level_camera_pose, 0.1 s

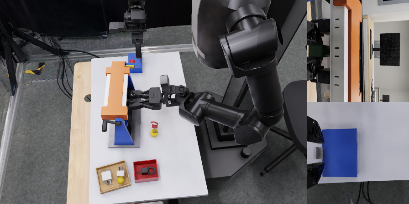R -79 1105 990, 0 100 0, -4 0 100, 34. L -131 995 636, -99 13 1, 1 1 100, 22. Camera 1192, 0 85 53, 100 0 0
R480776498500600500496500600034 L467749409401513501501501600022

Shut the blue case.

R480776498500600500496500600035 L466747409401510500500500600009
